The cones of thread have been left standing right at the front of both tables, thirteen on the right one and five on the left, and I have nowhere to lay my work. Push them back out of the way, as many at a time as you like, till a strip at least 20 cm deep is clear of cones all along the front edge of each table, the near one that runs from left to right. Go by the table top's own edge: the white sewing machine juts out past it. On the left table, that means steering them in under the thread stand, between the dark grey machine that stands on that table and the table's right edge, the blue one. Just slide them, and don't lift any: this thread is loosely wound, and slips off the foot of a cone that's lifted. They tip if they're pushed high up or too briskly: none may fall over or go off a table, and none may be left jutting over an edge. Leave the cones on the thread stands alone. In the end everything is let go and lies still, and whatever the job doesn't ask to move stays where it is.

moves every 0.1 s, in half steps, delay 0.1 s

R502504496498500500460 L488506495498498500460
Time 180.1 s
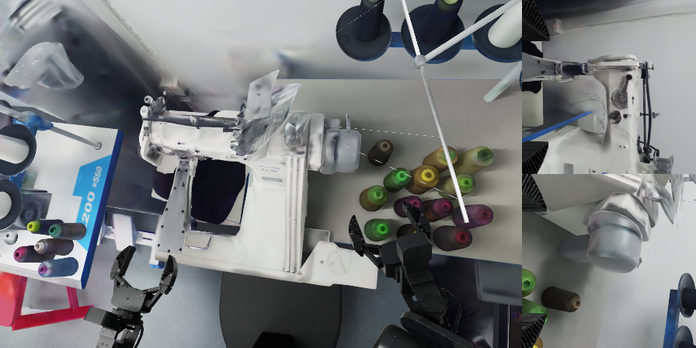C575 R532698272478556580596501526106e527690151 L396702249519528594598499481105e374647112

R503508492498502500460 L477512492498498500460
R506518485494504497460 L450526481494496501460e451474507
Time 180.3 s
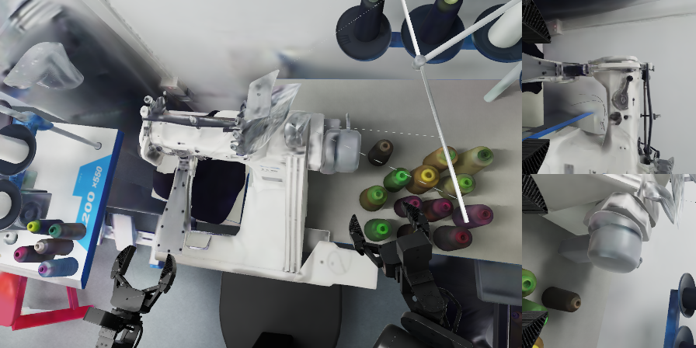C575 R533699272478557579597501526089e527689151 L395702248518529594598498482086e372646112

R508524479492504497460 L431538473492492503460e441466510
R509534473490504499463 L415548465489492505469
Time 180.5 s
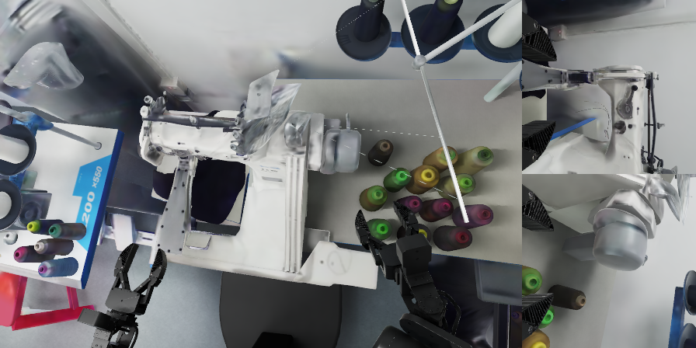C575 R533701270480559578597501525061e526689149 L388706246515531594599498485059e368643113

R514540467488506497474e510482465 L404554462488490503480
R518548460486506497485e510478459 L396556461488490503490e471474505
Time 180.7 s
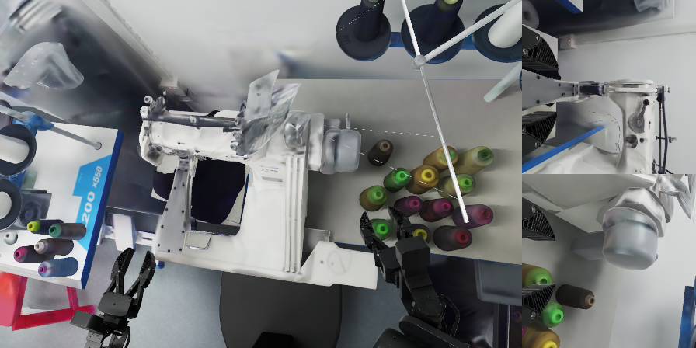C575 R534704268481561577597501523045e527688147 L381710243513534593599498487045e365641113

R521552452485506494495 L396554461487490505500e467478509
R521556452484506496500 L396554461487490505500
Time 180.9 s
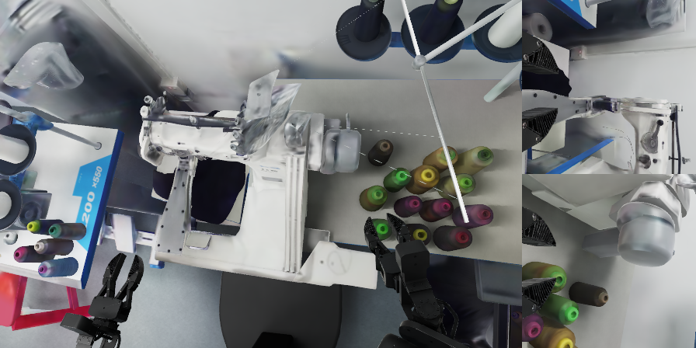C575 R537710262485566573598500520036e527685142 L367717238508539592600499492039e363639114

R517556454484506498500 L396554461488490503500
R519558454482508496500 L396554461488490503500
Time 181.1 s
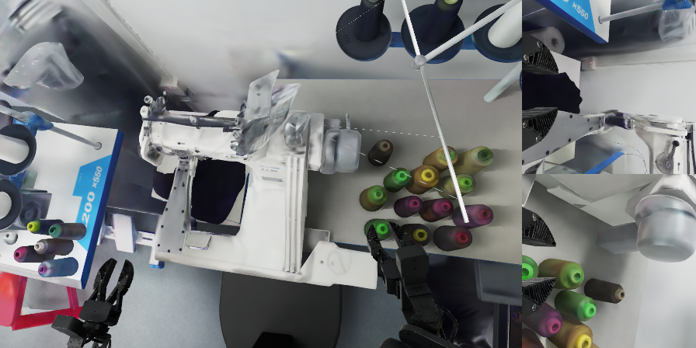C575 R539715258487570570598500518035e527684139 L357722234504543590600499496039e361638115

R517558454482506496500e507478471 L395550463490488503500
R513552457486506499500e509478473 L395550465490488501500
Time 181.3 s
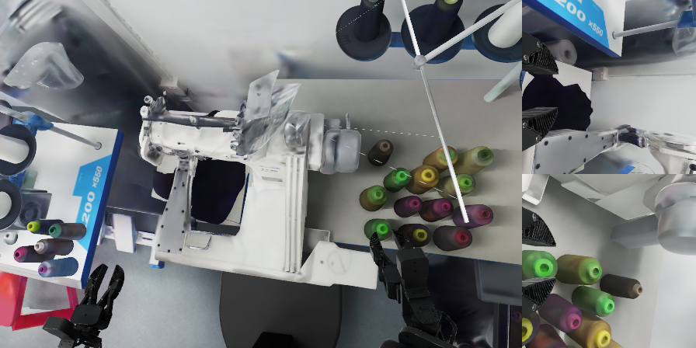C575 R540721253489574566599500516035e527682136 L346728230501547588600499500039e360639115

R516548461486506499500 L397550463490488501500
R513540469488504499500 L395550465490488503500
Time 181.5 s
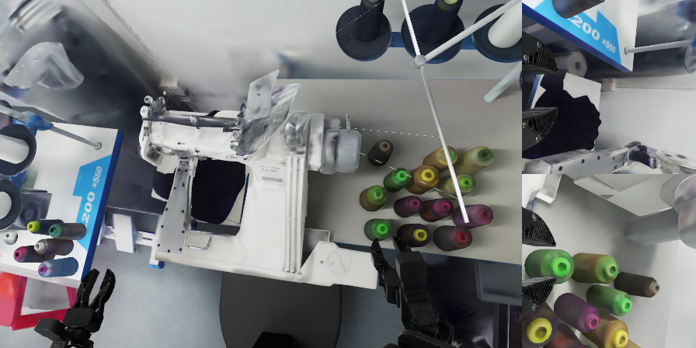C575 R542724251491576564599500514035e528681135 L339732227498550587600499503039e359640116

R511532475490502499500 L395550465488488501500
R506522481494502499500 L395550467488488501500
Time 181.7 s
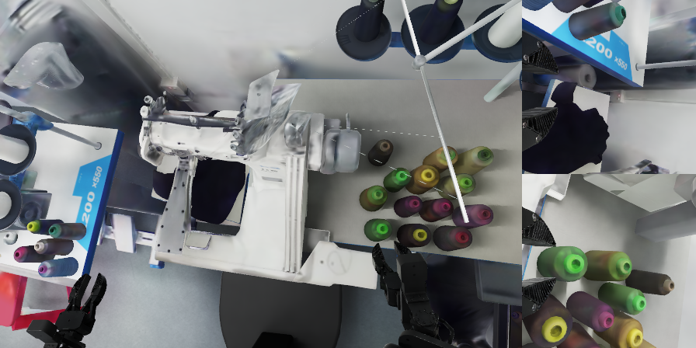C575 R543729247492579561599500513035e528680133 L325738222493554584600499508039e356642118

R505516486 L395550467488488501500
R501510492e511490493 L395552469488490499500
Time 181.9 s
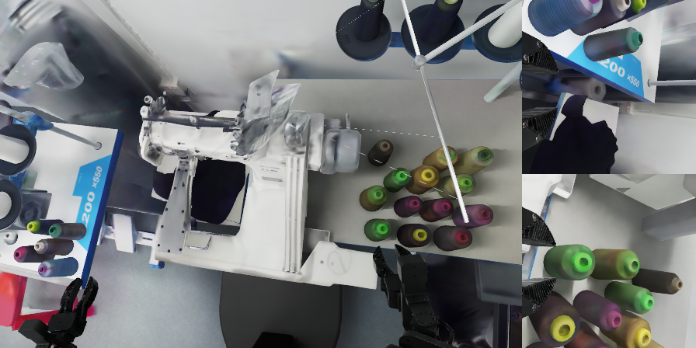C575 R543730246493580560599500512035e528679133 L318742219491557582599499512039e355644120

R500506496e517490496 L394550473490490499500
R506502497 L403546482490490501500
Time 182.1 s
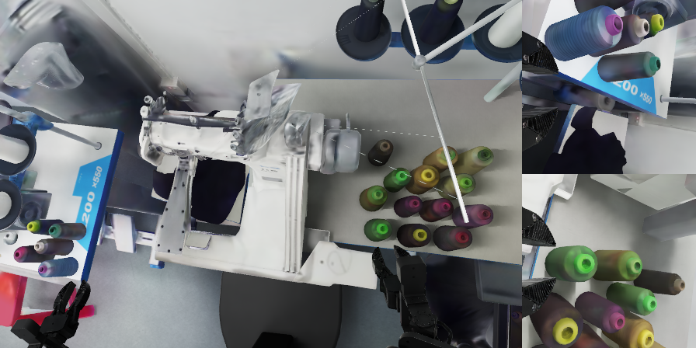C575 R543731246492580560599501512035e529678132 L307748216489560579599499515039e352647123

R504502498 L413542489492492501500
L438528497494494499500
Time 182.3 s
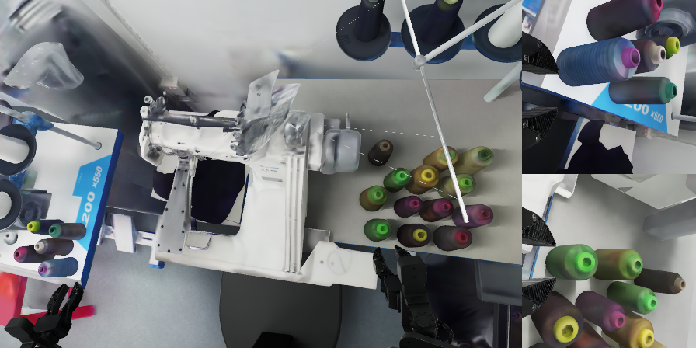C575 R543731246493580560599500512035e529678132 L298753214486563576598500518039e349650126

L458520502
L481508504
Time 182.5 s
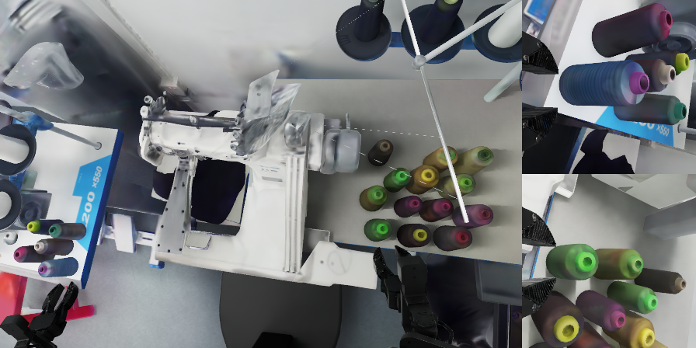C575 R544731246493580560599500512035e529678132 L292755213485565575598500520039e348652129

Re512496501 L494504501
Re512496501
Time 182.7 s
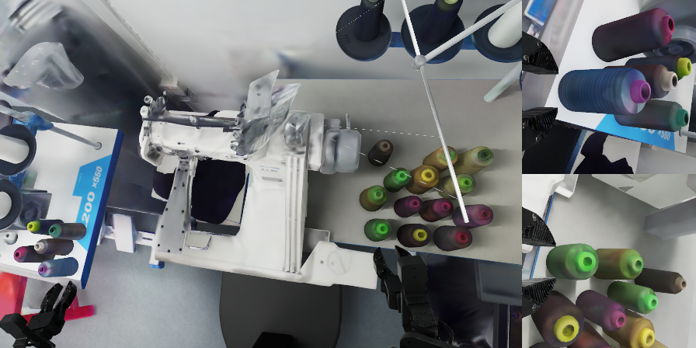C575 R543731246492580560599501512035e530677132 L290756214485565575598500520039e347653130

hold
hold
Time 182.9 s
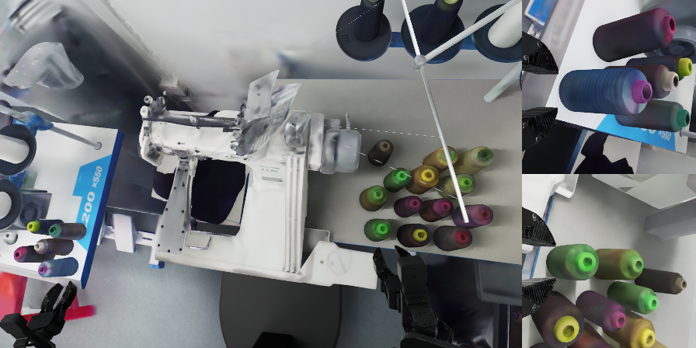C575 R544731246493580560599500512035e531677131 L290756213485565575598500520039e347653130

hold
hold
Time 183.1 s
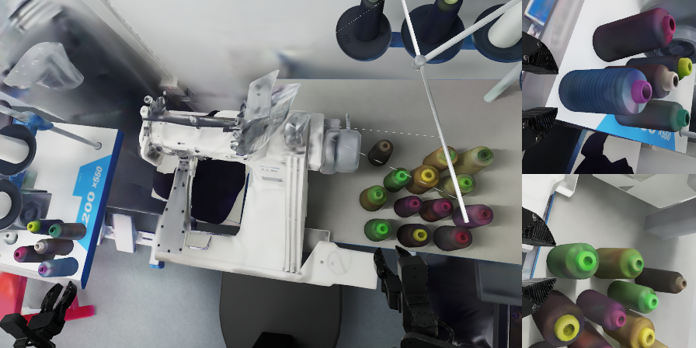C575 R544731246493580560599500512035e531677131 L290756214485565575598500520039e347653130

hold
hold
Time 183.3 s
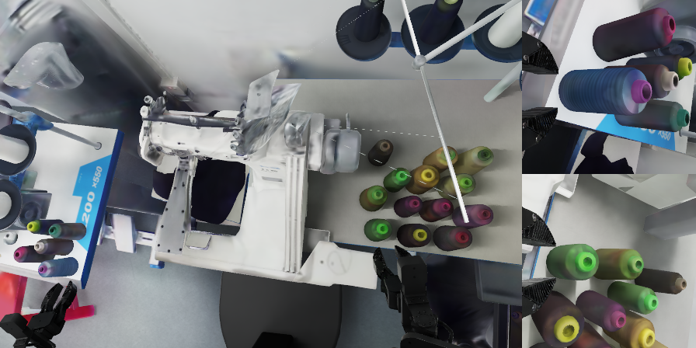C575 R544731246493580560599500512035e531677131 L290756214485565575598500520039e347653130

hold
R500508504498500500500 L497502512498502500500
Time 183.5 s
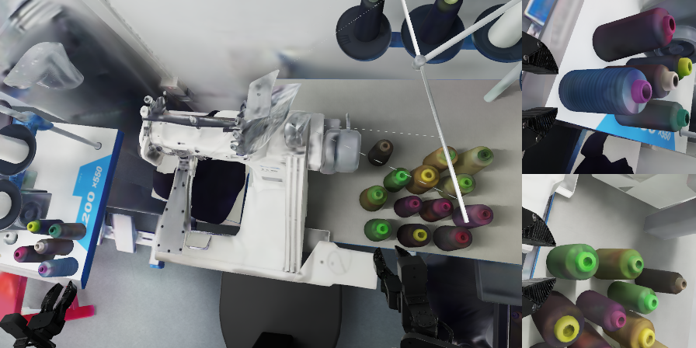C575 R544731246493580560599500512035e531677132 L290756214485565575598500520039e347653131

R497518510 L496504522
R494528517498500500500 L493504531498504500500
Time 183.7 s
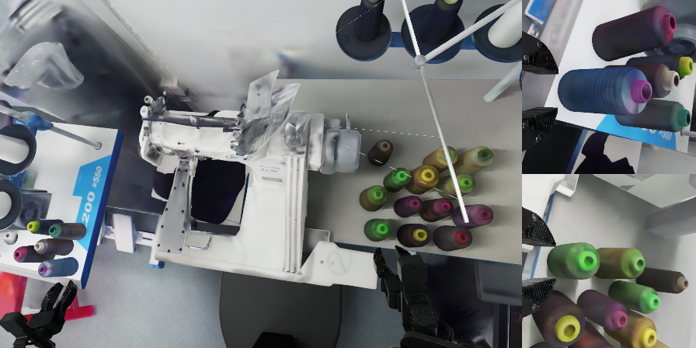C575 R544732246493580559599500512035e531677132 L290756215485565574598500520039e346654131

R494532519 L492508533496504500500
R494534521498500500500 L496504538
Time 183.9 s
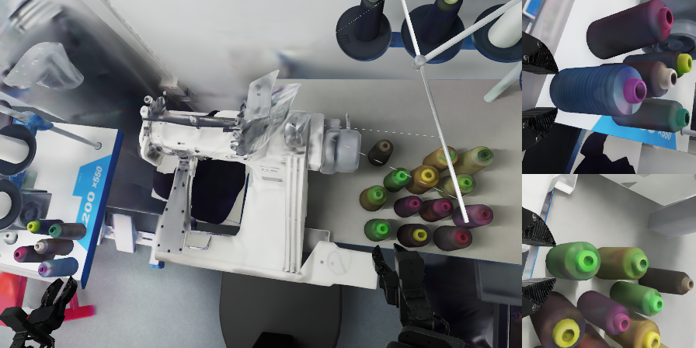C575 R543736248493581558599500512035e532679134 L289757219487566574598500518039e344654134

R494534521 L502502536498502500500
R493532527e516510524 L512502541
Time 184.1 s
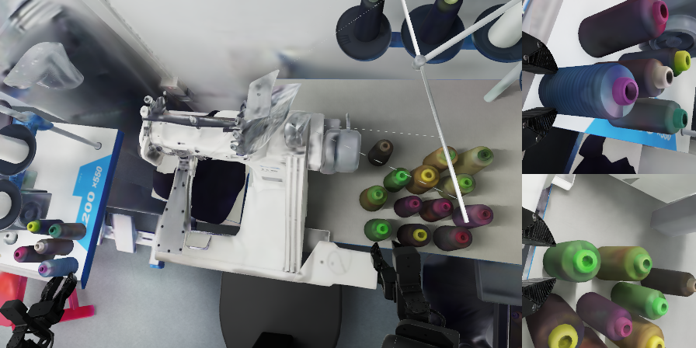C575 R543740250494581558599500511035e532680136 L289758222487567573598500517039e343655136

R493534531e515510526 L517500550
R492540533 L520500556
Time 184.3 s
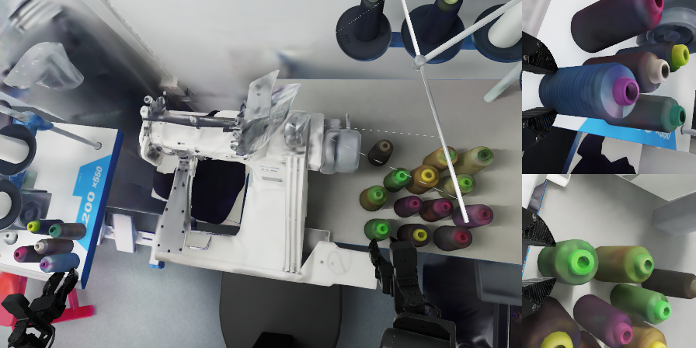C575 R543743253494581558599499511035e533681139 L290758227487567573598500517039e342655137

R488544537 L520500560
R490548541 L519498564
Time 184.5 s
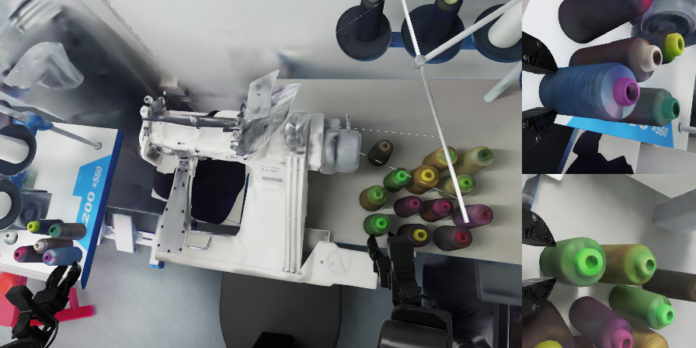C575 R542747255494581558599500511035e534682141 L292758231487567573598500517039e341656139

R489552543 L519496566
R489544543 L517498566500504500500
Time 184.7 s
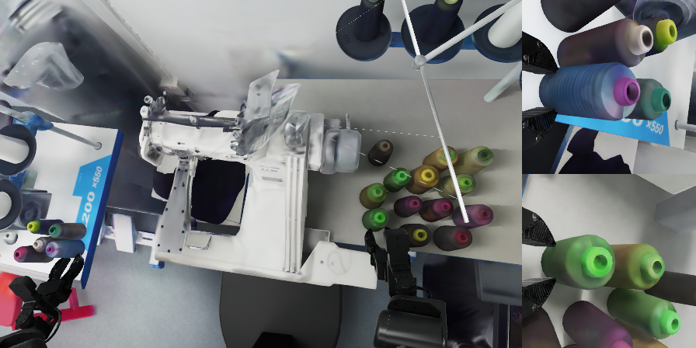C575 R542752259494581558599500511035e534684145 L293758238487567573598500517039e340657141

R489534543 L515498566
R488514553 L511498568
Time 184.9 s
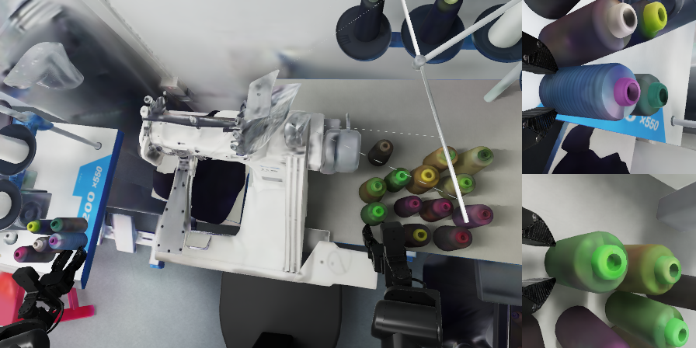C575 R541756263494582557599500511035e533686149 L295758244488567573599500516039e338658144

R487502563500500500500e514516562 L511498568
R488496571e515516570 L509498567502502498500
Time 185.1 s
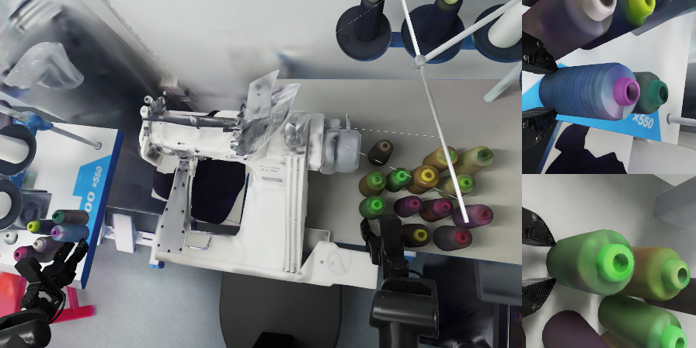C575 R540758268494582557599500511035e534688154 L296758251488567573599500516039e337660148

R490496573 L505498565
R486496573500500500500 L501498566
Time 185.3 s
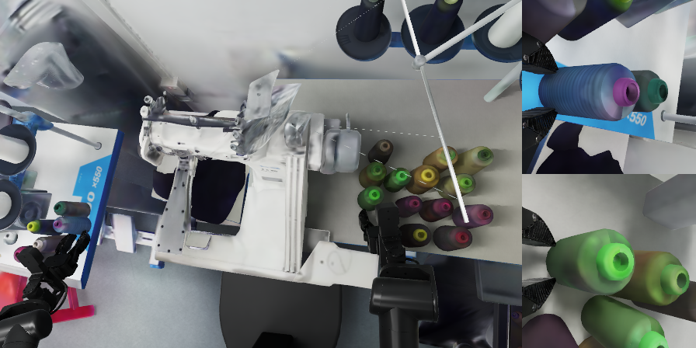C575 R538758276494582557599500511035e535690162 L297758259489567573599500515039e336662153

R488494573 L501498566
R488494575 L499498566502502500500
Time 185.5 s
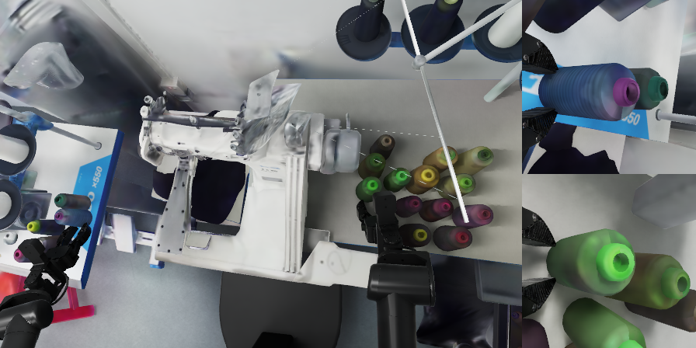C575 R538758283494582557599500511035e535691169 L297758265489567573599500515039e335663157

R488496573500500500500 L499498566
R488496573 L495498568
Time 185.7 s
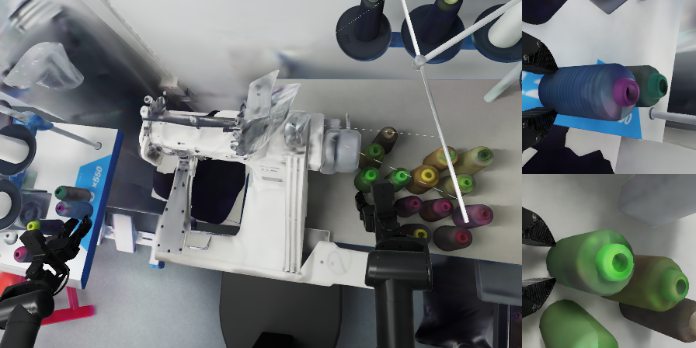C575 R537758288494582557599500511035e535691174 L297758270490567574599499514039e335665161

R488494573 L495498568
R489494561 L496498554
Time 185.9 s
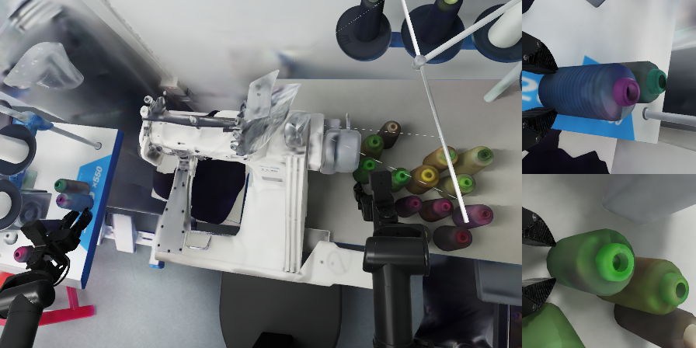C575 R536758295494583556599500511035e534691181 L296758277490567574599499514039e335666166

R491494547 L498498540
R493496527 L498500520
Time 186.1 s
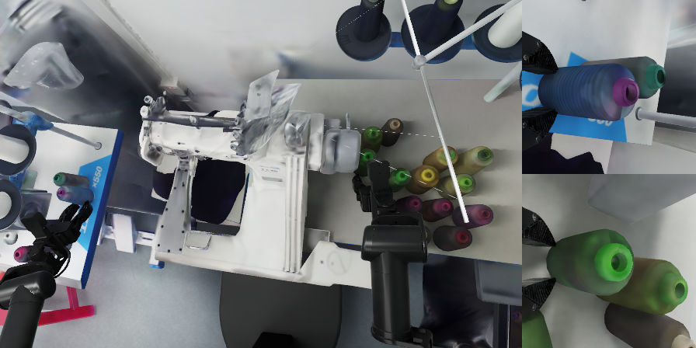C575 R536758300494583556599500511035e534691187 L296758282490566574599499514039e335668170

R495496512 L497500508
R496498504
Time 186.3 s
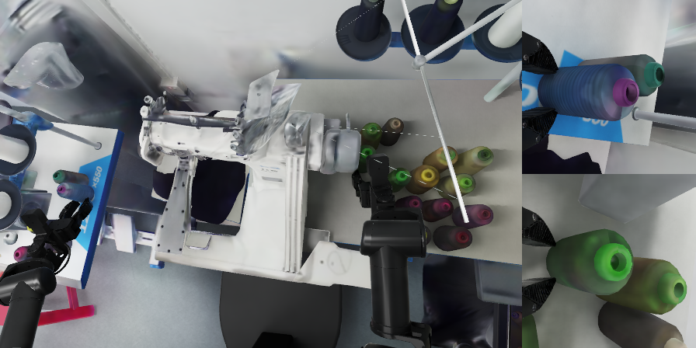C575 R536758302494582556599500511035e534691189 L296757284490566574599499514039e335668172

R496498504
R496498504
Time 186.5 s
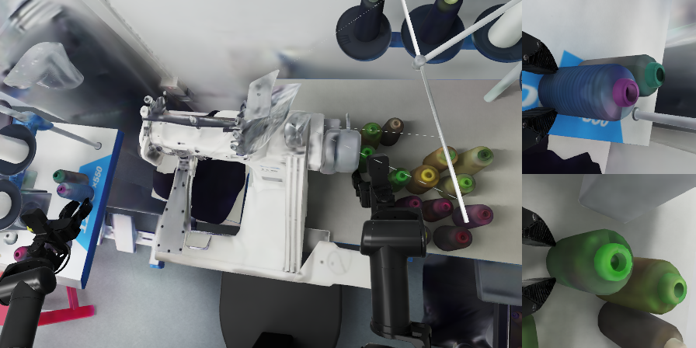C575 R535758303494582556599500511035e534691189 L296758284490566574599499514039e335668172

R496498504
R496498504
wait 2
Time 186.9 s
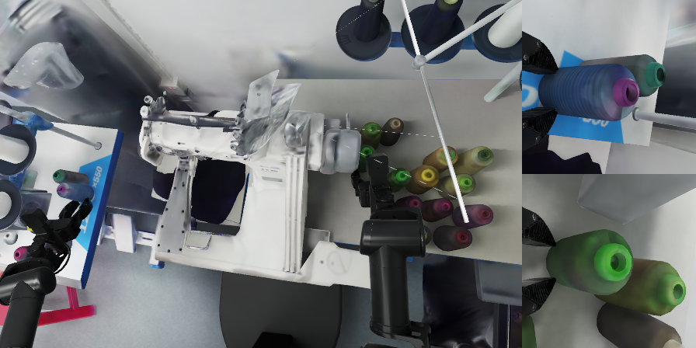C575 R535758303494582557599500511035e533691189 L296758284490566574599499514039e335668172

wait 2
R503498486 L501498492
R509498473 L502498482
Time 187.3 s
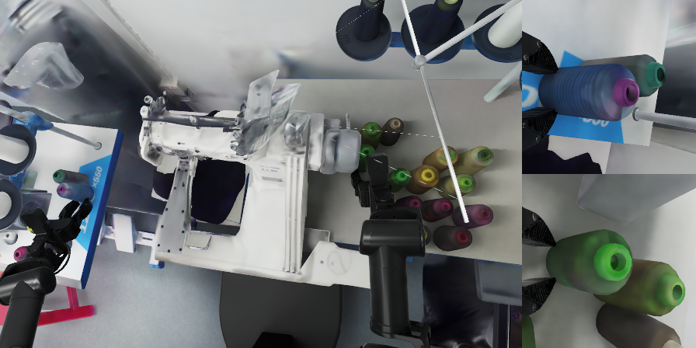C575 R535757303494582557599500511035e533691188 L296757283490567574599500514039e335668172

R513496455 L505498472
R512490447 L507496469
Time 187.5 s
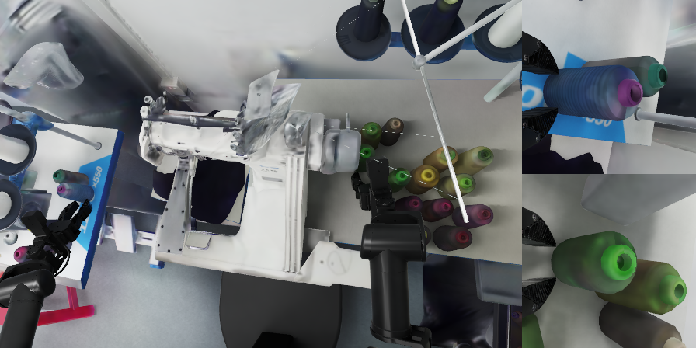C575 R535757300494582557599500511035e534691186 L296757281490567574599500514039e334667170

R505472432500498500500 L512498461
R503458418 L515500457
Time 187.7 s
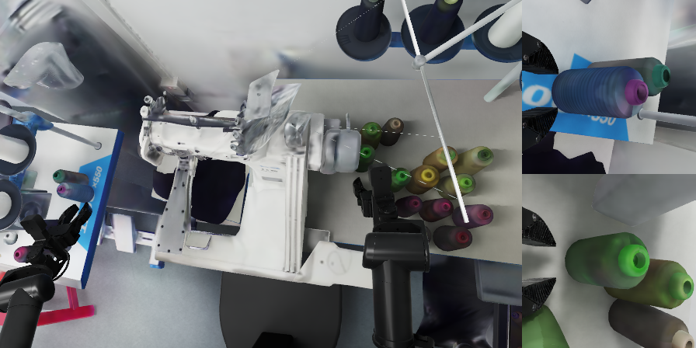C575 R536755295493582557599500511035e535691180 L297757278490567574599500514039e334666167

R505448400502496500500 L518500442
R505442392504494500500 L521498432500502500500
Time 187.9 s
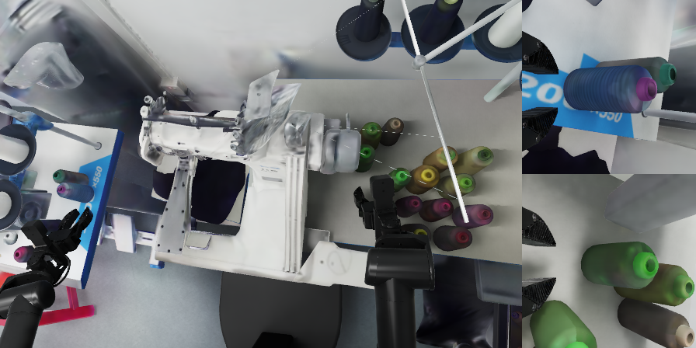C575 R535748284492581558599501513035e536690169 L299756272490566574599500514039e335665161

R516446385504494498500 L519500418
R520448383504496498500 L516500409500502500500
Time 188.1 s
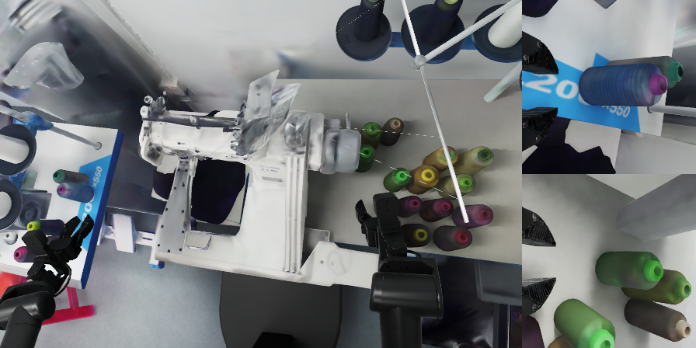C575 R536742273490580560599500515035e537687158 L301756265490566574599500513039e336662155

R533460383504496498500 L506500408498504500489
R540468384504494500500 L497500411498506500489
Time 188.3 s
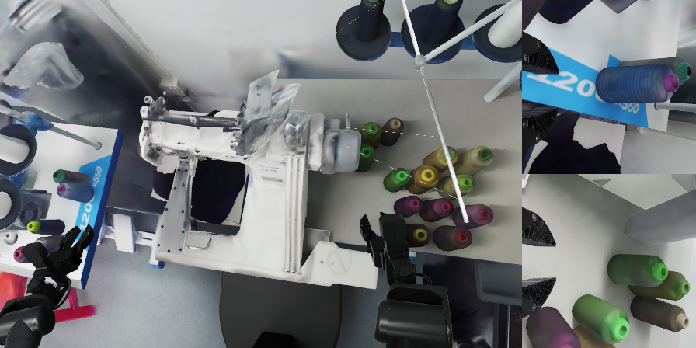C575 R538738265490578561599500517035e538684148 L302756258491566574599500512037e336660150

R554486389502494500500 L486498422500506502492
R565496400500494498500 L482502426500506500500
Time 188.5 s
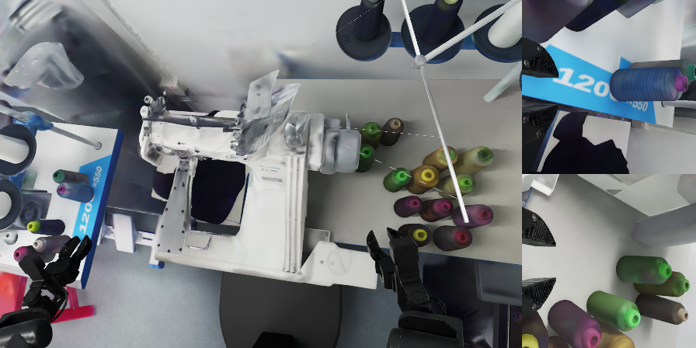C575 R543733252487576564598500521035e537675133 L301756248493566574600500509029e338657145

R574512411500494500500 L471502437500506500500
R583522422500494500500 L462502444500504502500
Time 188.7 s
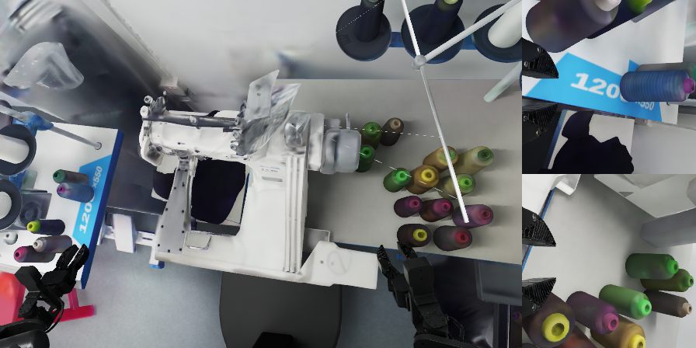C575 R547733246485575564597500523035e537670127 L299756243495566575600500506029e338656143

R594538433500494500500e519456474 L456502455500506502500
R600544446500492500500e529472495 L454502461498506500500
